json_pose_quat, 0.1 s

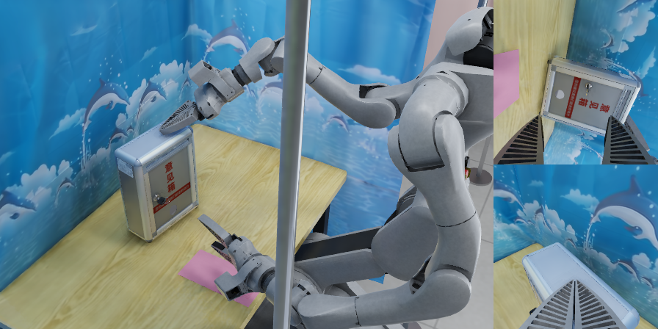R 689 116 302, 59 58 -55, 70 -71 1, 0. L 465 237 135, 93 -35 -11, 19 22 96, 94. Camera -222 1163 1206, 42 -68 -60, -85 -53 0
{"right": {"position": [0.689, 0.116, 0.302], "rotation": [0.177, -0.814, -0.337, -0.439], "gripper": 0.000}, "left": {"position": [0.465, 0.237, 0.135], "rotation": [0.595, 0.548, 0.503, 0.303], "gripper": 0.094}}

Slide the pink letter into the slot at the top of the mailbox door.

{"right": {"position": [0.684, 0.116, 0.292], "rotation": [0.179, -0.820, -0.336, -0.427]}, "left": {"position": [0.402, 0.246, 0.128], "rotation": [0.551, 0.577, 0.522, 0.301], "gripper": 0.095}}
